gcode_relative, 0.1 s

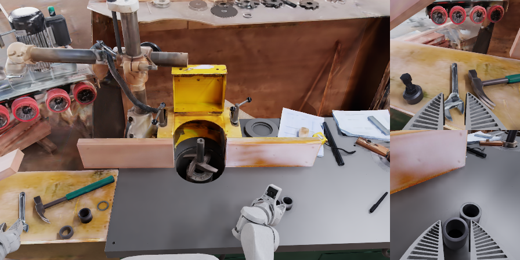R 561 -360 43, 62 -48 -62, -62 -79 0, 45. L 475 548 94, 78 24 -57, 30 -95 1, 36. Camera -116 -17 1030, 74 -4 -67, -5 -100 1

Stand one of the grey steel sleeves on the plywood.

T1 G91 G1 X0.3 Y-0.4 Z0.2 A0.1 B-0.1 C0.2 S21.9
T2 G91 G1 X0.0 Y0.0 Z0.0 A0.0 B0.0 C0.0 S37.9
